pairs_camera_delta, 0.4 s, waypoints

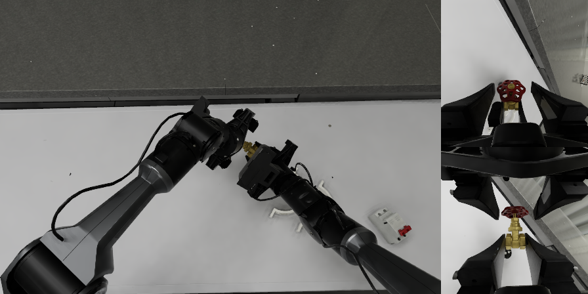R 81 13 654, -40 -51 77, 57 -79 -23, 31. L 39 -21 648, 29 -8 95, 57 -79 -24, 72. Camera 726, -2 -41 -91

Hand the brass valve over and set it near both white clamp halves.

R: position x=+32 y=+14 z=-15 rotation rx=-2.8 ry=-0.7 rz=+7.0 grip=-30 | L: position x=-12 y=+4 z=-34 rotation rx=-0.4 ry=-0.4 rz=+0.6 grip=+1
